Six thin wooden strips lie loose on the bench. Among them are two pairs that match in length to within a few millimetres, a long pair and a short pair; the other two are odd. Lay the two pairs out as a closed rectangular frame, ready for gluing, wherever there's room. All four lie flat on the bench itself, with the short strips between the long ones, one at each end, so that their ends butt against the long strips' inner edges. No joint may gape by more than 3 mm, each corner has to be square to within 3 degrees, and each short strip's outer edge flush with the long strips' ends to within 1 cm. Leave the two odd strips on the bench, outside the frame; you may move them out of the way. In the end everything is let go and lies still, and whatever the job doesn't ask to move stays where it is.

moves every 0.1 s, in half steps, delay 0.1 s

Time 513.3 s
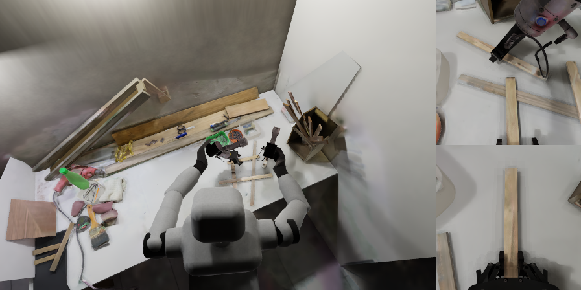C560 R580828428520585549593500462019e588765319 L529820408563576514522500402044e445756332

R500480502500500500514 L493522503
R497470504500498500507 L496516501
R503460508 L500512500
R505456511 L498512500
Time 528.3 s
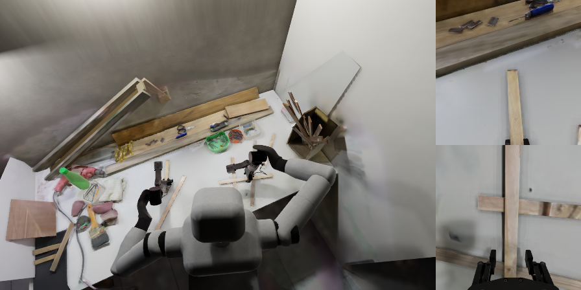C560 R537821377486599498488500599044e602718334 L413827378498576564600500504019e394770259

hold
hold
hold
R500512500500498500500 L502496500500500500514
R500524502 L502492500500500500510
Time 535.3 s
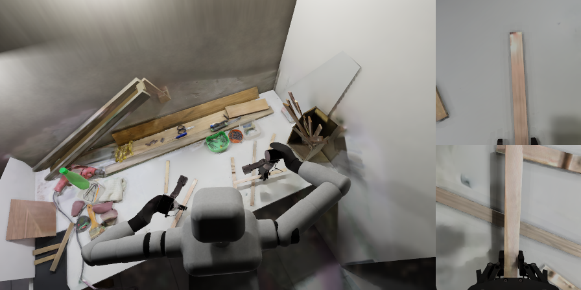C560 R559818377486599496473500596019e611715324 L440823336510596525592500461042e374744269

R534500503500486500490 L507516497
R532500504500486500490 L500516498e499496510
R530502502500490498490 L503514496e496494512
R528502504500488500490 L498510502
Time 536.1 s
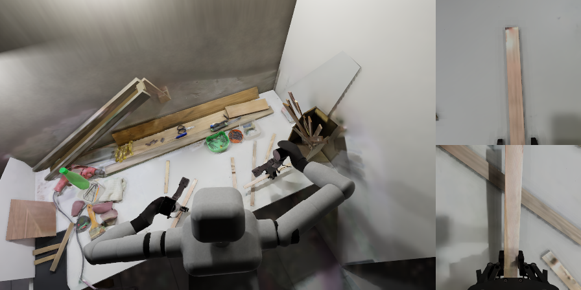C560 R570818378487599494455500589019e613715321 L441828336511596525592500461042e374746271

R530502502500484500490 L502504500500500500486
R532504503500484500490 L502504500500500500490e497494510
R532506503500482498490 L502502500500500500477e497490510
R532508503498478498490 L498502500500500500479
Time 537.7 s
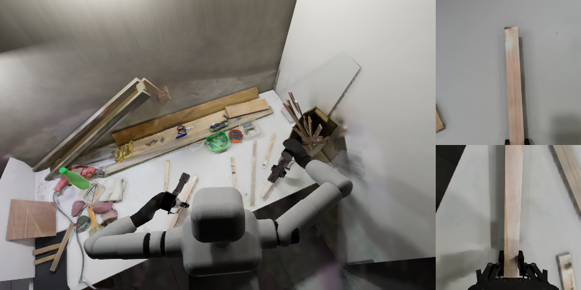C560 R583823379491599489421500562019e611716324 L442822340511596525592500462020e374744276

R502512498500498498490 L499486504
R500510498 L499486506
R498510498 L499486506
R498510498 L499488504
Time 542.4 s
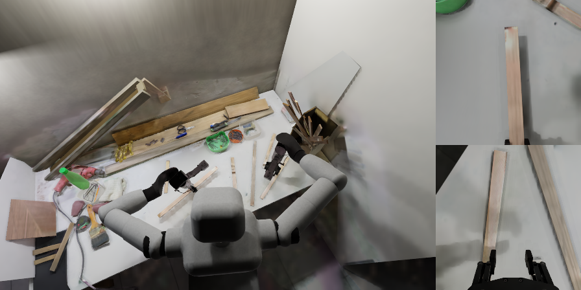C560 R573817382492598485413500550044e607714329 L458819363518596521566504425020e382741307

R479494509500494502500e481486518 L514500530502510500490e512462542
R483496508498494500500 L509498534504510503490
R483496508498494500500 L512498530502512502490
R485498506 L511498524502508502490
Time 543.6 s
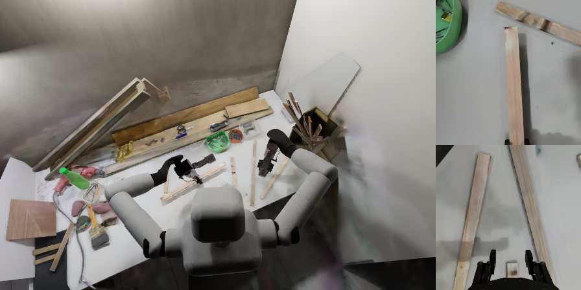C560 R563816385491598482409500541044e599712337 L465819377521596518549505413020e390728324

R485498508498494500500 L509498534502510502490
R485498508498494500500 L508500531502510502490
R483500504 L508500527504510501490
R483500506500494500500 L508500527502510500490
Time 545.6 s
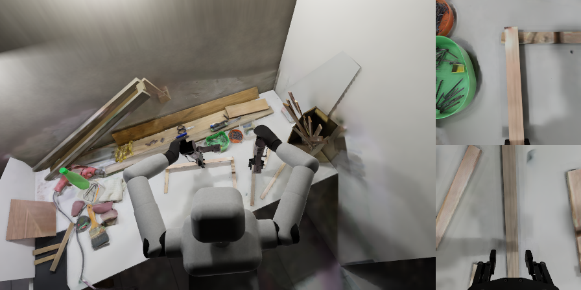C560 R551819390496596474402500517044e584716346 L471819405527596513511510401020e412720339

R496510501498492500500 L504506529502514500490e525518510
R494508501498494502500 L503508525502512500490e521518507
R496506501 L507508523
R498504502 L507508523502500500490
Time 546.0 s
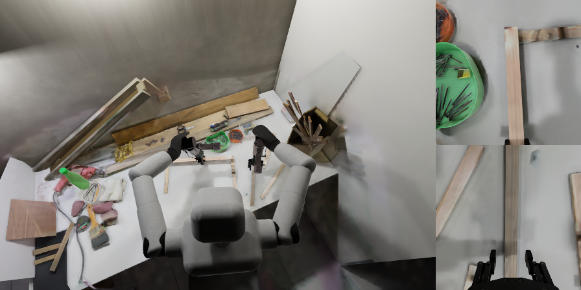C560 R551821390496596473401500514044e583718347 L472820410528595512504511401020e417722341

R496504499 L503508521
R496502499 L503508519504500501490
R496502499 L504508517
L504508515
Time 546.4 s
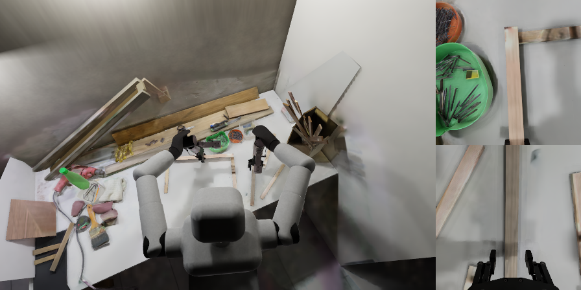C560 R551821390496596473401500514044e582718347 L472821414527595514504513401020e420723342

R498502500 L504506513
L503510510
L503512507
L501514504
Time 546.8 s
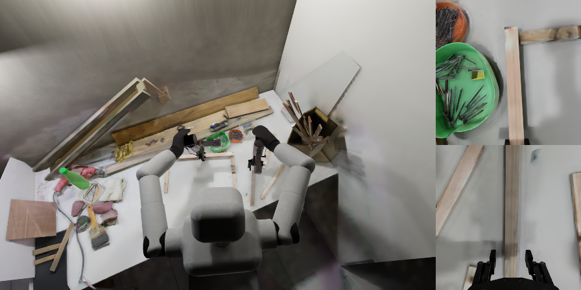C560 R551822390496596473401500514044e582718347 L472822417527595514505514401020e423725342

L502512502
L502510502502502500490
L504512501
L502514500
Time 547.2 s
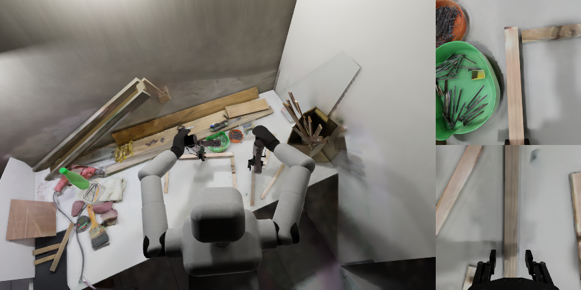C560 R551822390496596473401500514044e582718347 L472824417528595515504514401020e424726342

L502514498
L502512500
L502512498
L502514498
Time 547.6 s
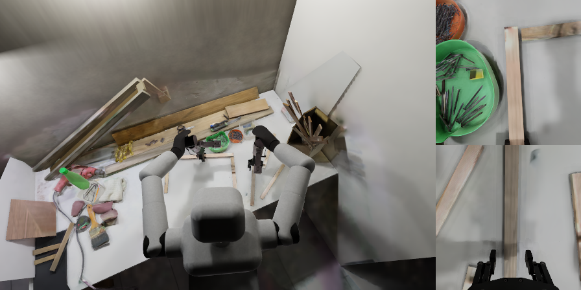C560 R551822390496596473401500514044e582718347 L472825417528595515504514401020e424728342

L502512498
L503508496
L501504494
L501504494
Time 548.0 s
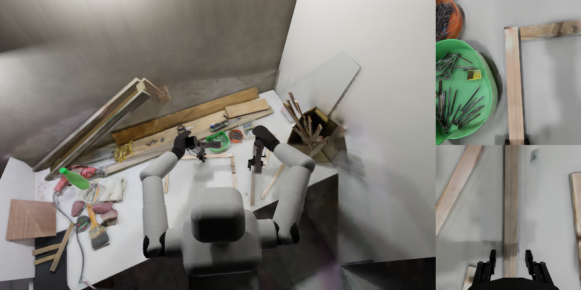C560 R551822390496596473401500514044e582718347 L473827416528595514503514401020e425728342

hold
hold
hold
R500512500 L498500502500500502514
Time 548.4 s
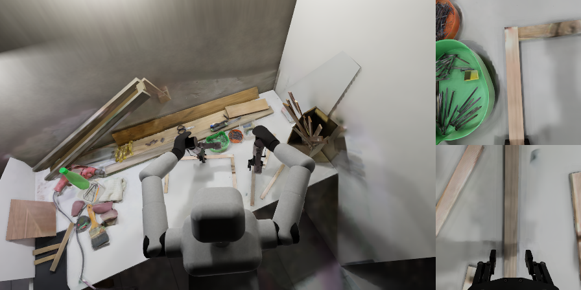C560 R551822390496596473401500514044e582719347 L473827416528595515503514401020e424728342

R498524500 L498500502500500502506
R498526498 L500496500500500500506
R500524498 L502492498
R500516500 L496480499500498500506
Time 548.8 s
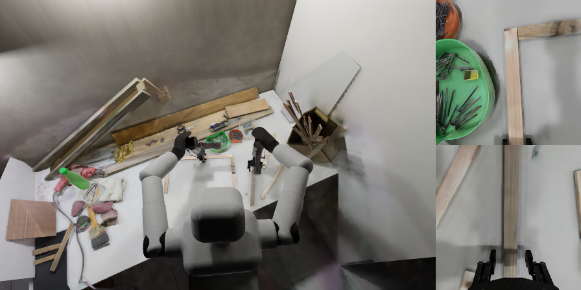C560 R551826390496596473401500513044e581721348 L472827416527595514503514401027e424727342

R500510500 L492472499500498500506
R500506500 L492468499
R500506500 L492468497500498498500
L496478499
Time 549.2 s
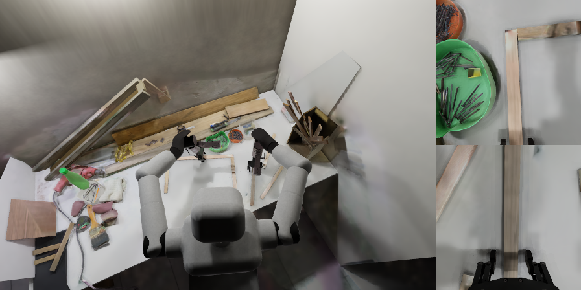C560 R551828390496596473401500513044e580722348 L471822415527595514504514401033e421725342

R500502500500498500485 L490484497500496498537
R500502498500498498485 L483486490498496498537
R498502498500500500490 L477484489498494498526
L477484489498494498508
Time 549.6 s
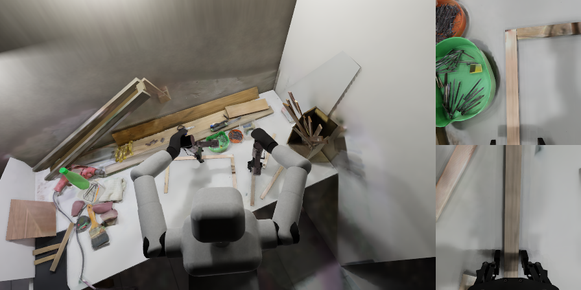C560 R550828390497596473401500513030e580723348 L468819413527595515507513401068e416722341

R500502498 L480482487
R502504500 L477482489500494498500
L485488494e475500488
R502504500500500498480 L485490492
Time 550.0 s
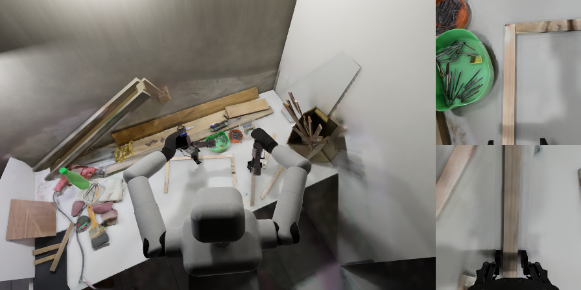C560 R550828390496596473401500513030e580723348 L463816412527595516510513401069e410719338

R500504498500500498480 L484492486498496498500
R500502498500500500486 L476492484
R500502498500500500490 L475488488498496498500
R500502498500500500490 L476488486
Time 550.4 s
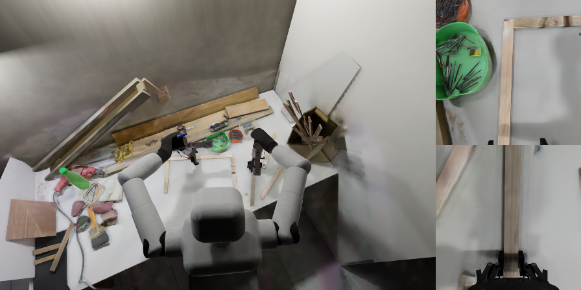C560 R550828390496596473401500513020e580723348 L460815409528595515512512401069e406719336

R500502498500500500490 L476488486498496498500
R503498496 L476490486498496498500
R503496496 L476492486498494500500
R503494496 L474492486
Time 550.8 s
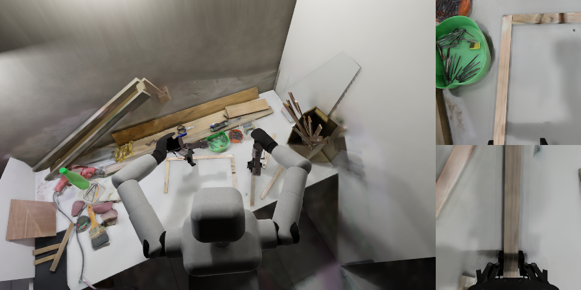C560 R550828390496596473401500513020e580723348 L455813406529595515515511402069e401717333

R505490497 L474492486500496498500e471502480
R506488499 L474492486e471504478
R506490501 L482494487
R507488497 L482496485498496498500
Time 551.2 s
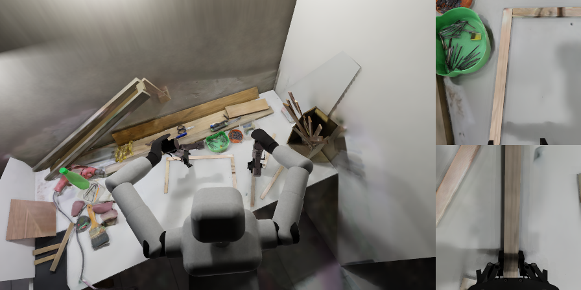C560 R550827388496596472401500513020e582722347 L450812403529594516517511402069e395717330

R509484493 L478494487
R509480491 L473490488498496498500
R509480491 L476490486
R509482491 L474492484498496500500
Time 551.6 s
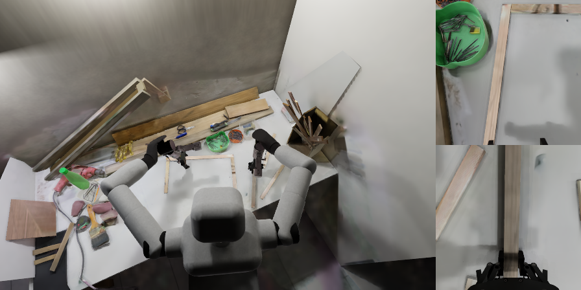C560 R551824386496596472401500513020e585719346 L446810400529594516520510402069e391716326

R507488497 L483496490
R506486501 L483496492
R504482501 L480496487500498498500
R506480501 L472494484500496498500e475504474
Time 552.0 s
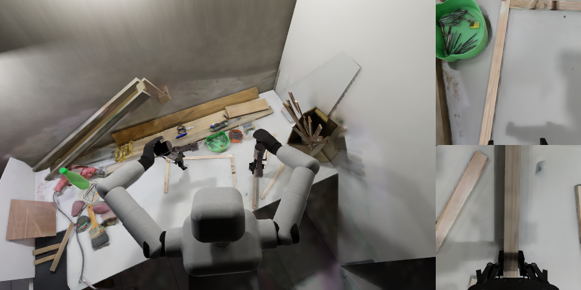C560 R552822385496596472401500513020e587717345 L442809398530594516521509403069e388715323

R506480501 L472494484
R506482501 L480494485498496498500
R504488503 L480496487
R503494505 L476494486498496498500
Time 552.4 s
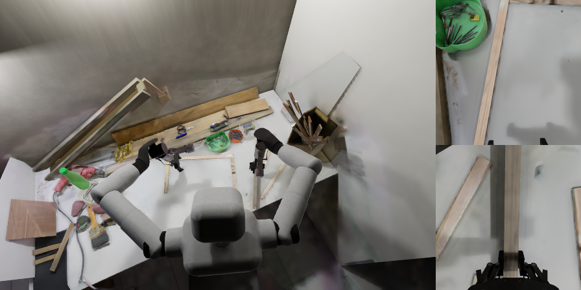C560 R552820384496596472401500513020e588716345 L437808395530594516524509403069e384715319

R503496505 L474492486
R504496503 L474494484498496500500
R504496503 L481496489
R504496503 L480496487500496500500
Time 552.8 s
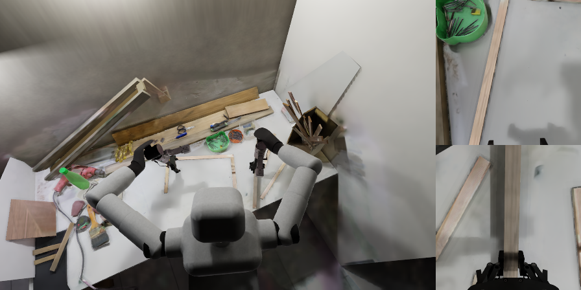C560 R552819384496596473401500513020e588715345 L433807392530594516526508404069e381715315

R504498503 L476496486500496498500
L472496486
L474494484498496498500
L474494484
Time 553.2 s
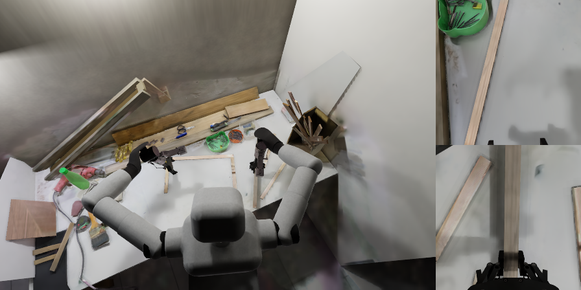C560 R552819385496596473401500513020e588715344 L428807390530594517528508404069e379715311

L474494484498496500500e484508473
L474494484498496500500e484510473
L482496487
L480498487500496498500
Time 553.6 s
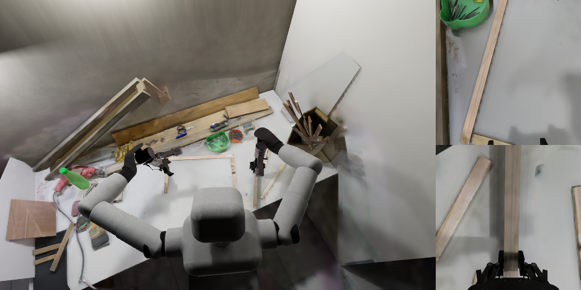C560 R553819385496596473401500513020e588715344 L423805387530594517531507405069e376715306

L478496485500494498500
L474496486500494498500
L474494486498494498500
L474494484
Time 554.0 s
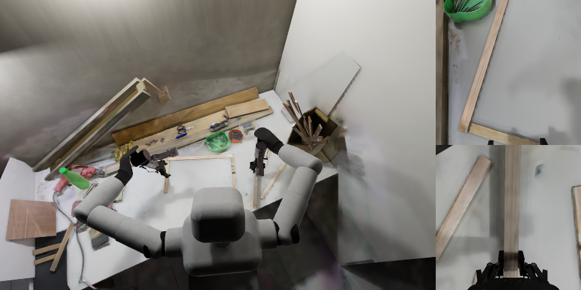C560 R553819385496596473401500513020e588715344 L419805384531593518534506406069e374715302

L474496484500496498500
L485498492
L485498492498496498500
L483496490498494498500
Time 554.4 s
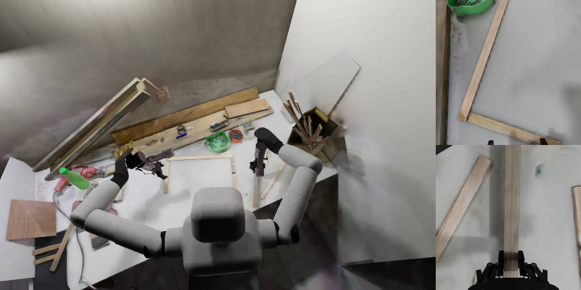C560 R553819385496596473401500513020e588715344 L415804382532593518536505407069e372715298

L477496489498492498500
L481498489498494498500
L483498490498494498500
L485498490498494498500
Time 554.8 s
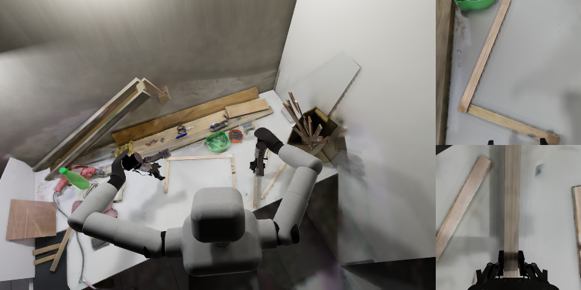C560 R553819385496596473401500513020e588715344 L411804380532593519541504409069e371715295

L487498490
L489498490500496498500
L489498492
L489500494500496498500
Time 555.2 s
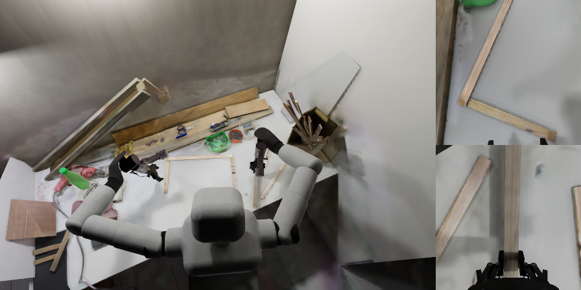C560 R553819385496596473401500513020e588715344 L408803378532593520543504410069e370715292

L491500495
L491500495498496498500
L493498495
L491498493498496498500
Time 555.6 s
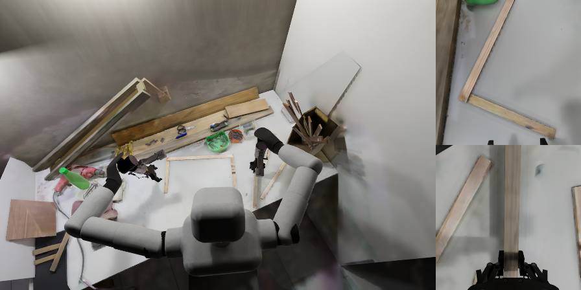C560 R553819385496596473401500513020e588715344 L407803377533592520545503411069e370715290

L489498494
L493500495
L492500497498494498500
L491500495499490496500
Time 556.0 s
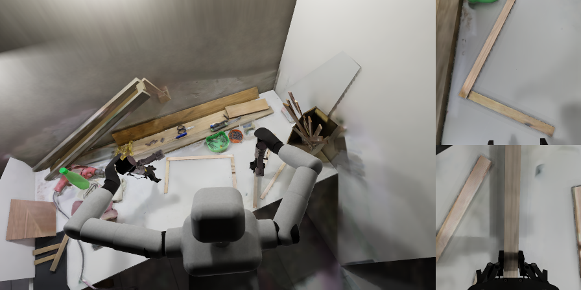C560 R553819385496596473401500513020e588715344 L406803376533592520547502412069e370715289

L489500494499486496500
L491500495499488496500
L496500497500494498500
hold
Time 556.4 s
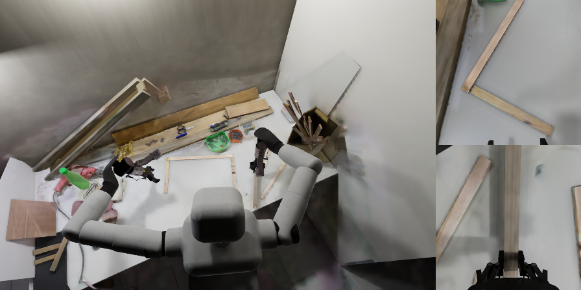C560 R553819385496596473401500513020e588715344 L404803375534591522553501415069e369716287

hold
hold
hold
R475498492
R452496483
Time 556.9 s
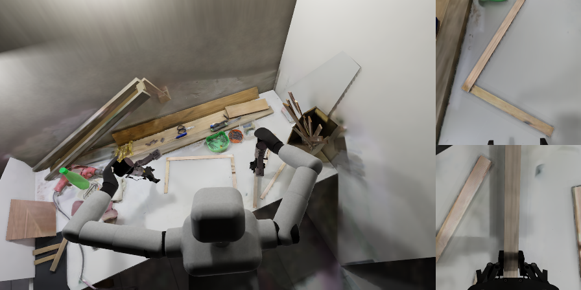C560 R552819385496596473401500513020e588715345 L404803375534591522554501416069e369716287

R431496474
R427496473
R433496476
R431496476500504502490
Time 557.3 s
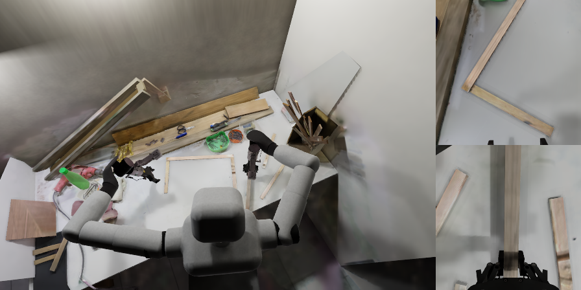C560 R539819380497596473401500514020e584714346 L404803375534591522554501416069e369716287

R427496475500510500490
R437496477500508500490
R437498477500514502490
R431498476500524502490
